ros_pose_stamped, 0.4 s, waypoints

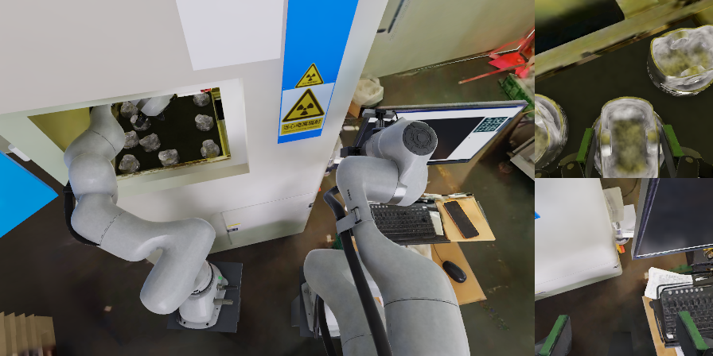R 349 -279 626, 46 1 -89, 3 -100 0, 86. L 666 602 358, 4 64 -77, 99 -10 -3, 57. Camera -154 7 1365, 48 0 -88, 5 -100 2
right_pose: {position: {x: 0.3488, y: -0.2789, z: 0.6259}, orientation: {x: -0.971, y: -0.012, z: -0.239, w: 0.005}}
right_gripper: {position: 0.0856}
left_pose: {position: {x: 0.6659, y: 0.6022, z: 0.3583}, orientation: {x: -0.700, y: -0.629, z: -0.240, w: 0.238}}
left_gripper: {position: 0.0572}

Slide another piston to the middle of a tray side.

left_pose: {position: {x: 0.6661, y: 0.6023, z: 0.3583}, orientation: {x: -0.701, y: -0.629, z: -0.240, w: 0.236}}
left_gripper: {position: 0.0158}
